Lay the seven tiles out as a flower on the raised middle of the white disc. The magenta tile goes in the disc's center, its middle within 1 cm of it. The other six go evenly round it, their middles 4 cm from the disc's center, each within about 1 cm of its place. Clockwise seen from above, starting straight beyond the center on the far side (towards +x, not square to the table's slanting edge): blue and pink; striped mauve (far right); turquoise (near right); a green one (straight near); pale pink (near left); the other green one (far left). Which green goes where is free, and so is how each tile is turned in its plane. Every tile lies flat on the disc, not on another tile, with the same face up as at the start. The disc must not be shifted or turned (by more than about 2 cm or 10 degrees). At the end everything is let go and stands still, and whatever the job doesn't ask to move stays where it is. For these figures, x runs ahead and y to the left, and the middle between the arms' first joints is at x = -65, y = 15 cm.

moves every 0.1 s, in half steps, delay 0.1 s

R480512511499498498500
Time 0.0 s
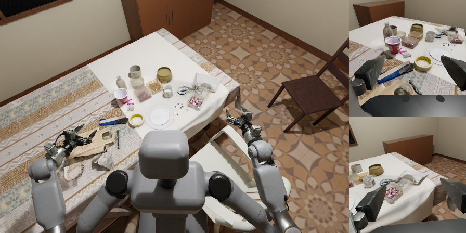C558 R580717405481521596598497520089e614732249 L379725378539527588592496461089e384727232

R461524521496498498500
R422546537488490494500e551436561
R396558550483484491500e569418599
R387568554477480487500
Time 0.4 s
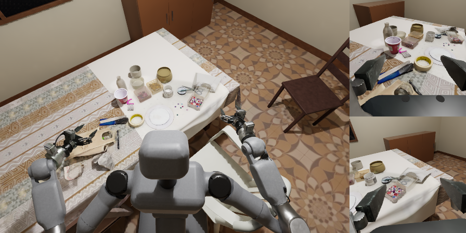C558 R569724412479527594597494524089e621724262 L379725378539527588592496461089e384727232

R387568554474478487500
R393566555472478484500
R394564556471476482500
R392562558468474482500
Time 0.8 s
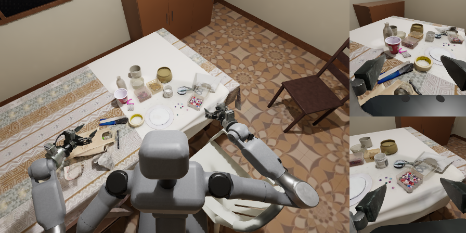C558 R546737423468548582591491540089e629710294 L379725378539527588592496461089e384727232

R397562560468472482500
R398560561467472481500
R399562560463472479500
R424546553464470475500
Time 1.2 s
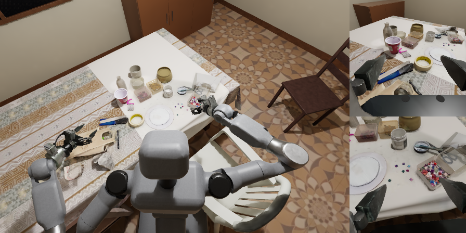C558 R523751433460571558579495561089e620691327 L379725378539527588592496461089e384727232

R452534549465472472500
R480520542471480477500e359346574
R493510533479484481500e376394550
R505506522491494489500
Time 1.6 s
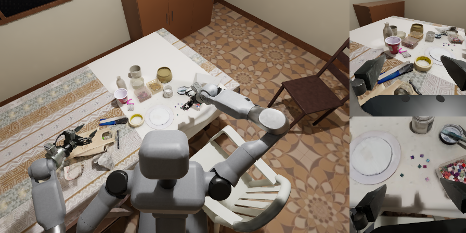C558 R514757438462587532565501576089e599664346 L379725378539527588592496461089e384727232

R508500517
R505502503
hold
hold
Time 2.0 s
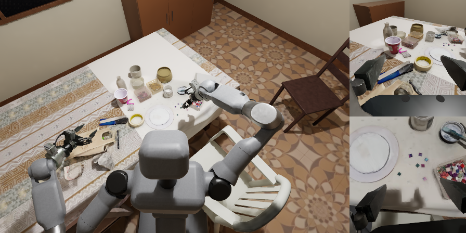C558 R515757440464588532566499575089e593659348 L379725378539527588592496461089e384727232

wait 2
R489512512499498498460
R477526523499494498460
R459550538499490498460e430496553
R450568550498488497464e408502568
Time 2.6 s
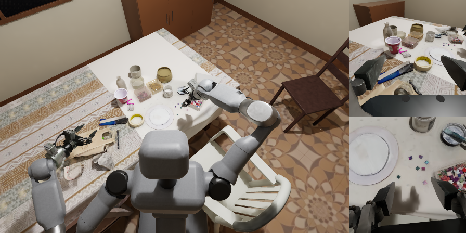C558 R509761445462587531563500578050e587661355 L379725378539527588592496461089e384727232

R456584551497488493477
R459590551498490494487
R467580536498490497500
R475566523496488498500e438530541
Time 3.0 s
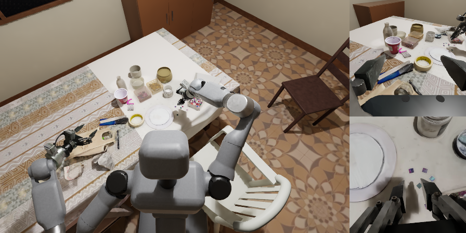C558 R501777454463589526556499583027e572665366 L379725378539527588592496461089e384727232

R487546513498490497500e452514526
R501534507498494494500
R502518503
R501508502
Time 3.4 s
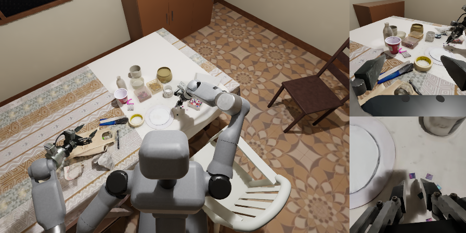C558 R499784456463590523552499586027e565669371 L379725378539527588592496461089e384727232

hold
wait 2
R491520505500496500500
R482536509
R487536506
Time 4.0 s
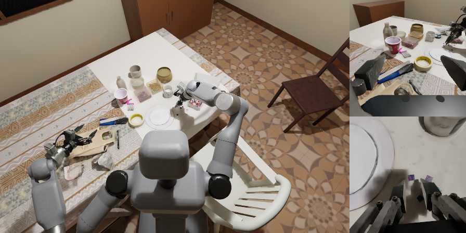C558 R497787457463590522550499587027e564670372 L379725378539527588592496461089e384727232

R494524502
R498514501
R499514498
R499514496500498500484
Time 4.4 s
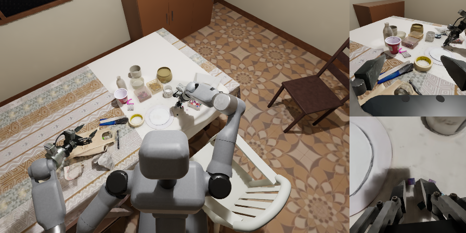C558 R497789458463590523550499587027e563673374 L379725378539527588592496461089e384727232

R501516494499498498485
R503514490497500500484
R501514489497500500491
R501512489
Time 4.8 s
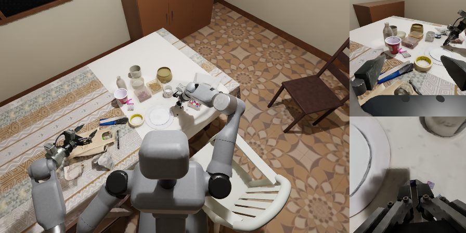C558 R496790459462590524550498587010e563673374 L379725378539527588592496461089e384727232

R501512489
R501512489
R501512489
R501512489497500500504
R501512489
R501512489
R501512489
R501512489
R501512489
R501512489
R501512489
R501512489
R501512489
R501512489
R501512489
R501512489
R501498489
R501486489
R501466492
R501448502
